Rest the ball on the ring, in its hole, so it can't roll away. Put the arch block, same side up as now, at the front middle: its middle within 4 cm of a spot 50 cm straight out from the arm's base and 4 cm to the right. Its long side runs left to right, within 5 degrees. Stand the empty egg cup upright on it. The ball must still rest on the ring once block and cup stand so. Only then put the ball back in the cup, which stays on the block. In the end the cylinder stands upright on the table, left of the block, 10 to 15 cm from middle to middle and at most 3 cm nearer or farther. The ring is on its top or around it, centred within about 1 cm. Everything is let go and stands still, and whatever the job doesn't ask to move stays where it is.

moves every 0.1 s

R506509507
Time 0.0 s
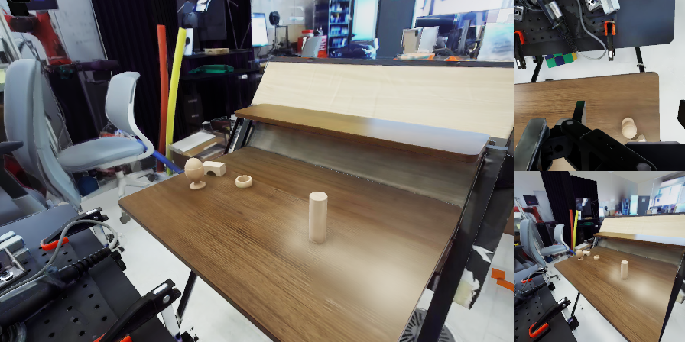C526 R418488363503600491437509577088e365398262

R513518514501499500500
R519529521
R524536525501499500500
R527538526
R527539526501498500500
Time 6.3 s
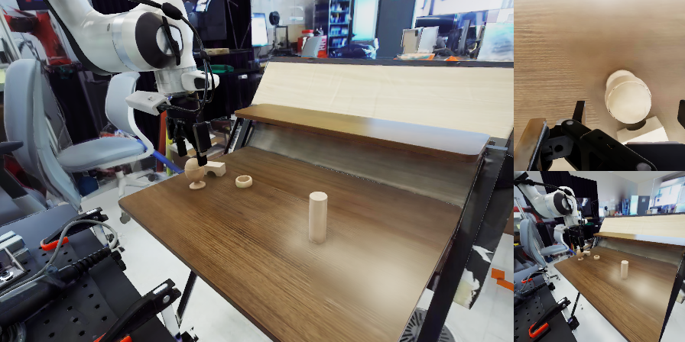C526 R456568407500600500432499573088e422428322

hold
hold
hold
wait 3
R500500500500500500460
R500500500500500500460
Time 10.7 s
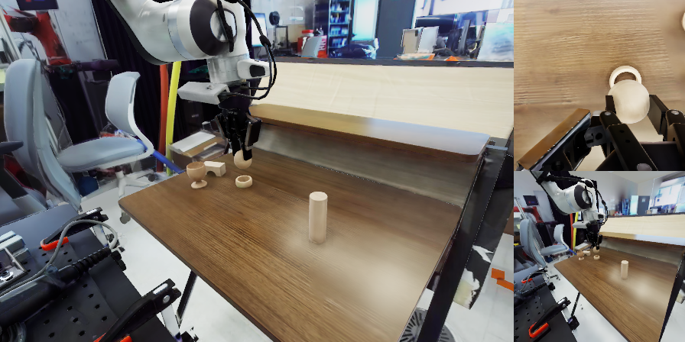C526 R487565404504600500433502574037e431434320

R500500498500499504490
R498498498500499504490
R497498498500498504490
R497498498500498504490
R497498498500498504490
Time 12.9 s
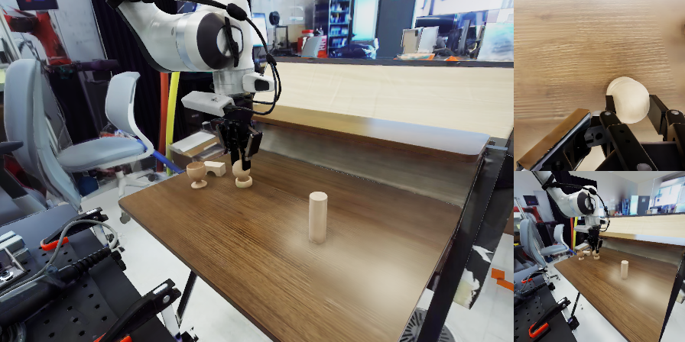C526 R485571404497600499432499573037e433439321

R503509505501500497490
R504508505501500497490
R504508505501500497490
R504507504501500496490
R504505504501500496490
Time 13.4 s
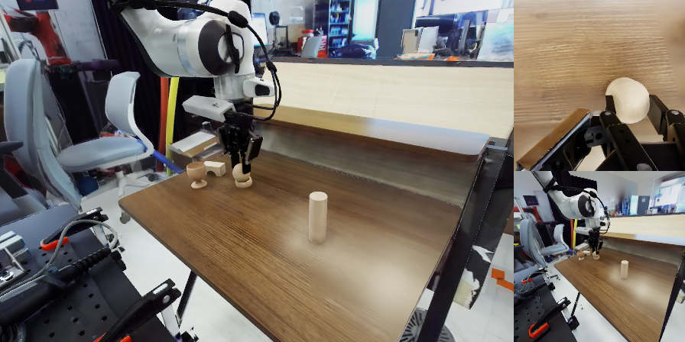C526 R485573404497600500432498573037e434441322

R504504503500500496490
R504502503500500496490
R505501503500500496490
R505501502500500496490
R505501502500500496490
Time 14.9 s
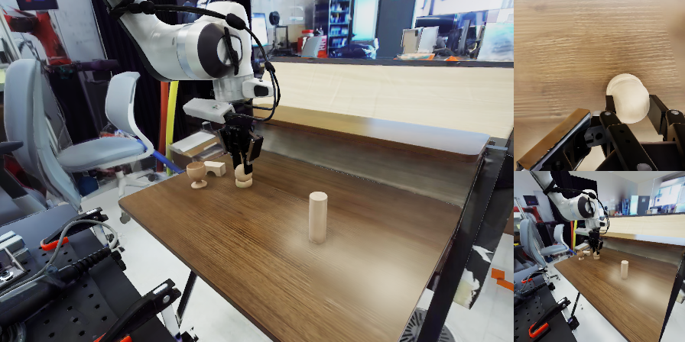C526 R486574405500600500432500573041e433441323

R500500499500500500540
R500500499500500500540
R498486501500496500533
R497473502500491500524
R484460513500487500515
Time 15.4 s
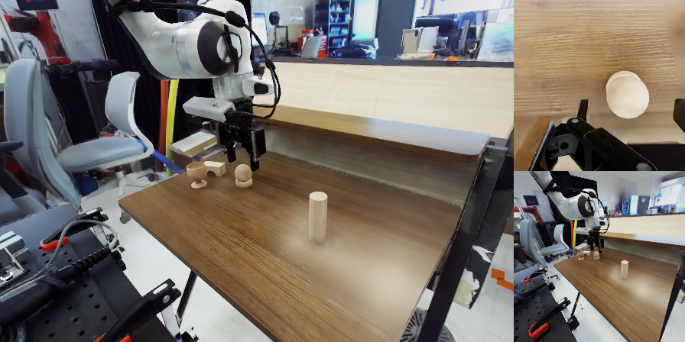C526 R487572407501600500430501571085e433440323

R471451522500483501507
R461459525499483502500
R457471525498484502500
R457483524497485501500
R468491515497488501500
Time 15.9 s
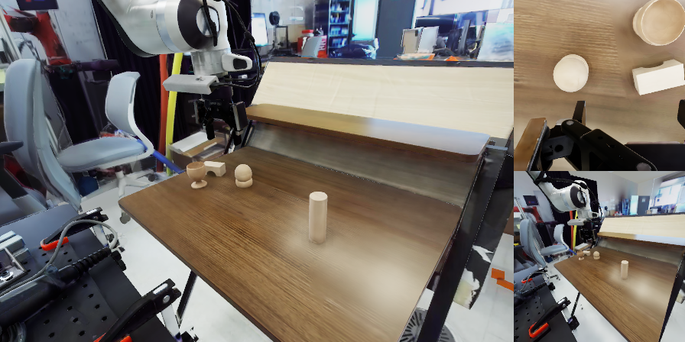C526 R474561419501600502419500559088e428436324

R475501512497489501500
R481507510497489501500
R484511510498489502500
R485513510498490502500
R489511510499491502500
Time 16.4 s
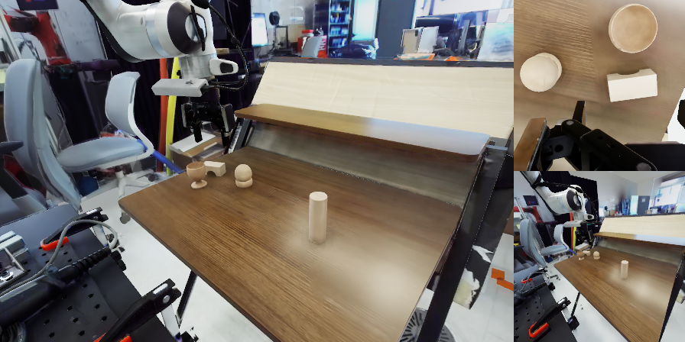C526 R466564422502600501414501551088e426437327

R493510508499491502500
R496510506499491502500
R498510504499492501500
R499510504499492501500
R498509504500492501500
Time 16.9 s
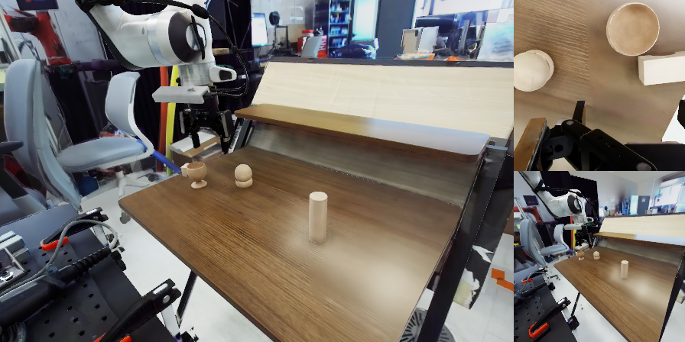C526 R465568423501600499411501545088e426440329

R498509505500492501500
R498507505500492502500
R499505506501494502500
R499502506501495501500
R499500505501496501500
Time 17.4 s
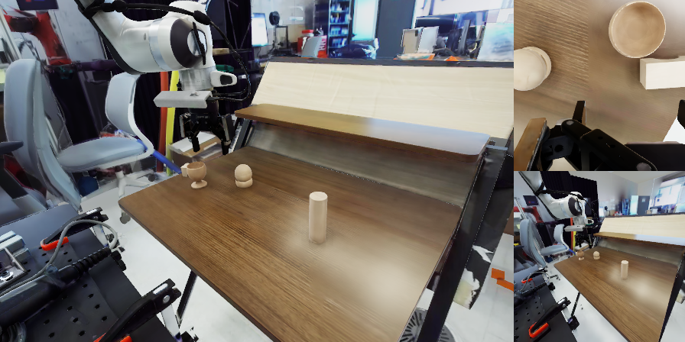C526 R465571423501600499409501541088e427442330

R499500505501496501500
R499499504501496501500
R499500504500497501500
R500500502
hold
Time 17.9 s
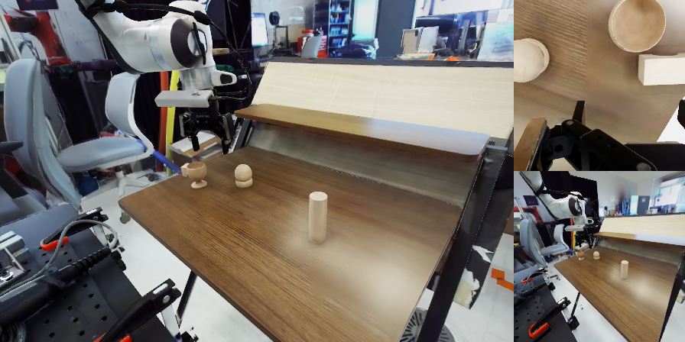C526 R465570425501600500408501538088e427442330

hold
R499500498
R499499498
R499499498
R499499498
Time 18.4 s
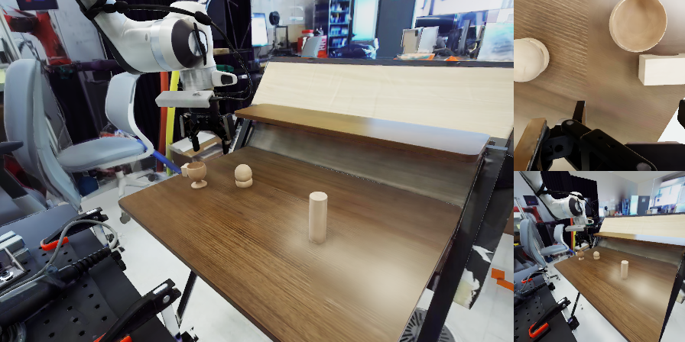C526 R465571425501600500407501538088e427443330

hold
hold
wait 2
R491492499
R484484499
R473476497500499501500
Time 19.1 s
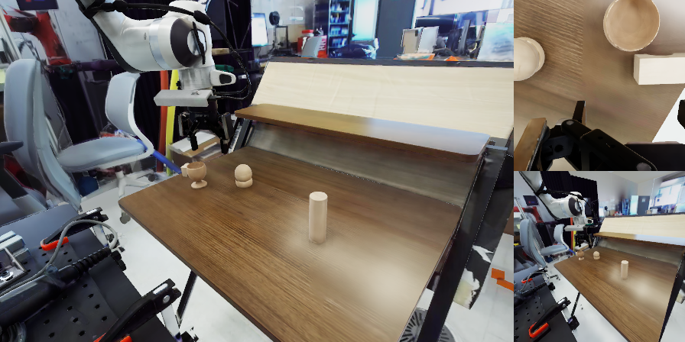C526 R463570426500600500407500537088e426442330

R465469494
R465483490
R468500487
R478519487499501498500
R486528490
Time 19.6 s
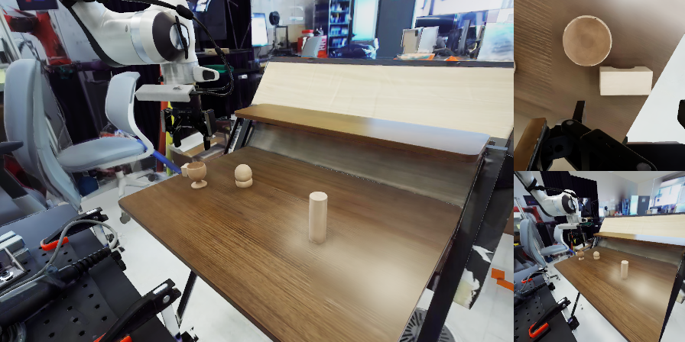C526 R452568425498600499406498534088e424438329

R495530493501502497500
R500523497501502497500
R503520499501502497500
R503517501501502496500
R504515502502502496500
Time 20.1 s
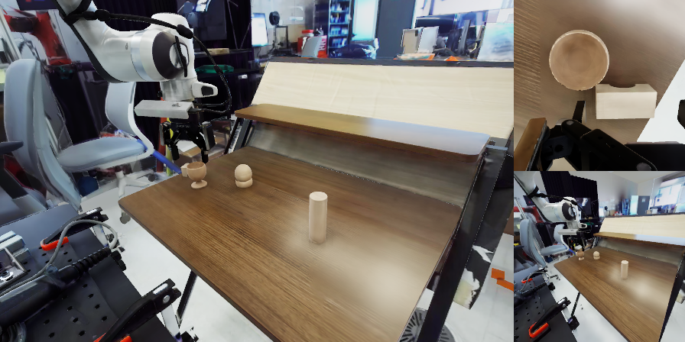C526 R450576422496600498406497534088e425441331

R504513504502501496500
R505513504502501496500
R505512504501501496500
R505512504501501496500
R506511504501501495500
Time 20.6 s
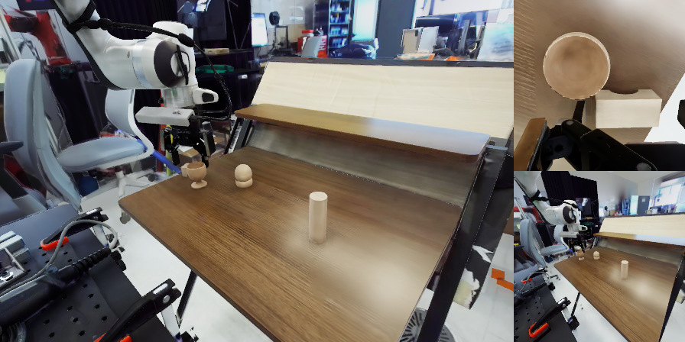C526 R450580422496600499406497534088e425443332

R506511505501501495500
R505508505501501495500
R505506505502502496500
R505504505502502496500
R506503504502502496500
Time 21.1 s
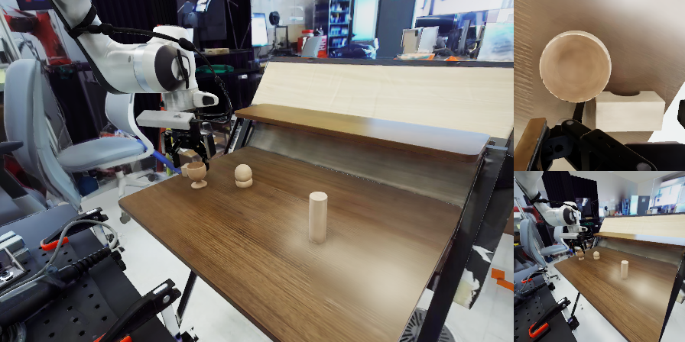C526 R450581422496600499406497534088e425444332

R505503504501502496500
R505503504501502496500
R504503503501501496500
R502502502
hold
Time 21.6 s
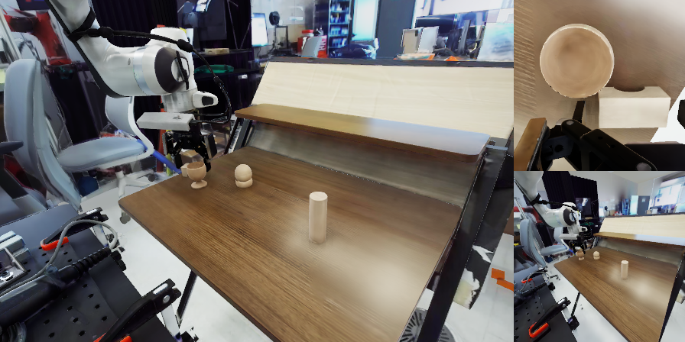C526 R451582424500600500406500535088e424445333

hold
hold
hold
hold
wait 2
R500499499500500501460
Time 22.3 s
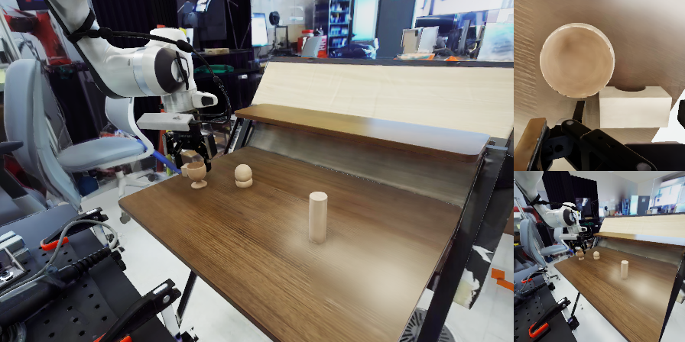C526 R451582424500600500406500535086e424445333

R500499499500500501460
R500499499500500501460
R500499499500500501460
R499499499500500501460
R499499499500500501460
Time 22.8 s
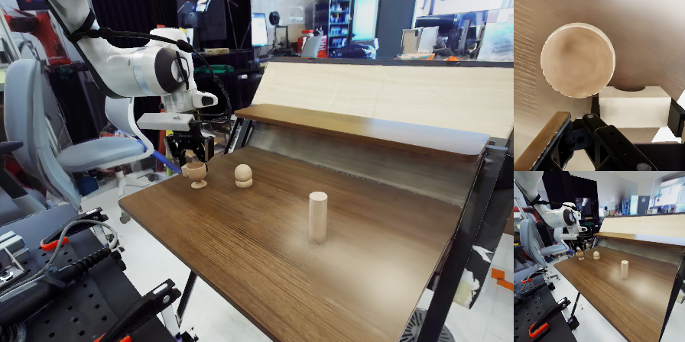C526 R451582424501600500406500535062e424445333

R499499499500500501460
R499499499500500501460
hold
R497499500
R497499500
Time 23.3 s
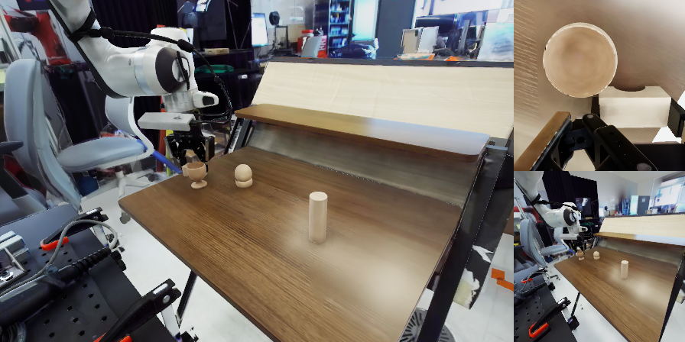C526 R451582424500600500407500536062e424445333

R498500499
R499489499499501500490
R499478498499503500490
R500457496499506500490
R500439494499508500490
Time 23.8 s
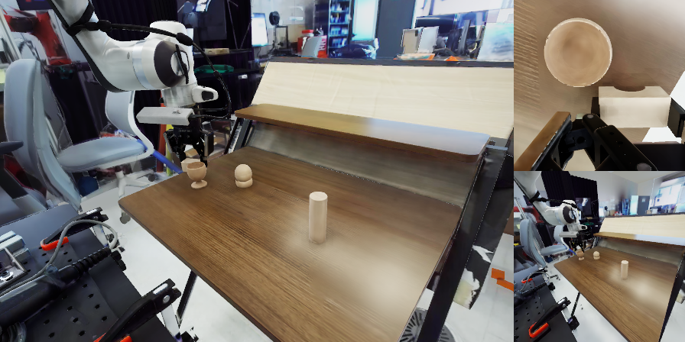C526 R452577425500600501407500537062e424442331

R502426485499509500490
R503420477499510500490
R507428460498510500490
R511439445498511500490
R513463439498510500490
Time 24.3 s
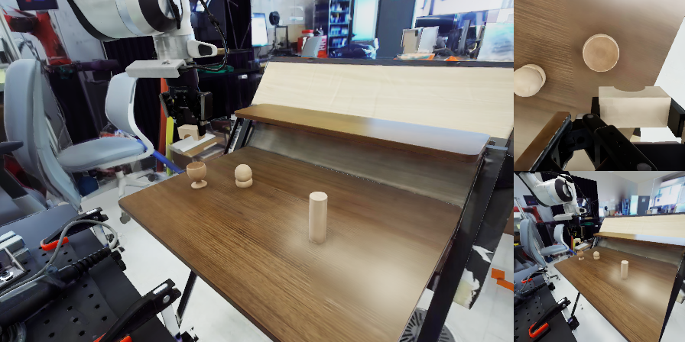C526 R456552417500600501411500546062e420426321

R512482438498509500490
R510496441499507500490
R505500460500505500490
R506504464501505500490
R508507465502505500490
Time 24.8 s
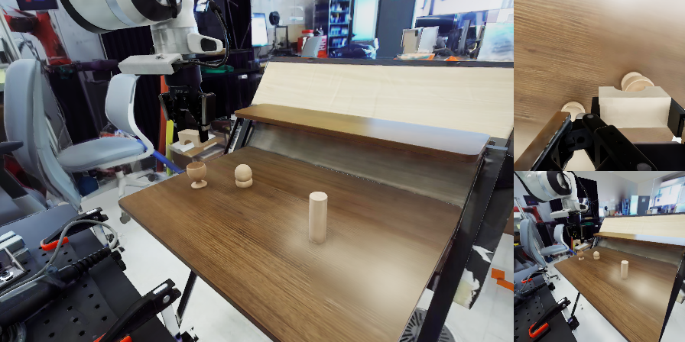C526 R461551399499600498416500554062e419418312

R512509461502505499490
R511506468502503499490
R512508467502503499490
R512509466502504499490
R514512463502504499490
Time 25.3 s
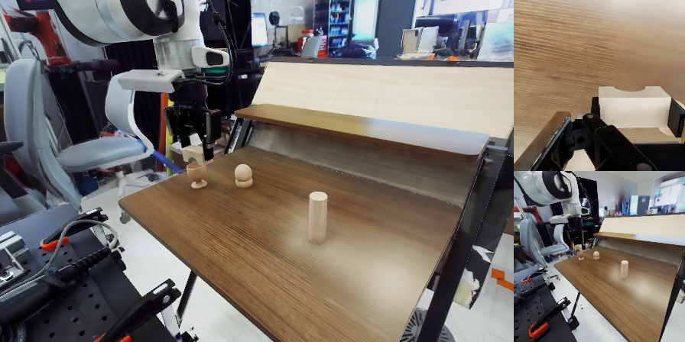C526 R465557386499600498419500558062e421416308

R511509471502503499490
R512510470502503499490
R512512469502504499490
R514514465502504499490
R512510472502503499490
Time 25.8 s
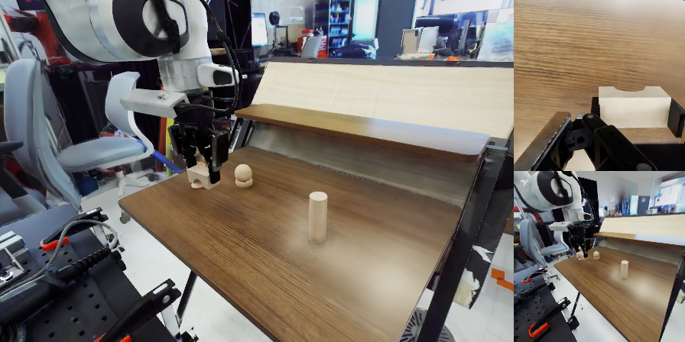C526 R469563373499600499422500563062e423416305

R513512472502503499490
R514515471502504498490
R515519467501504498490
R513516474501503499490
R514518475501503499490
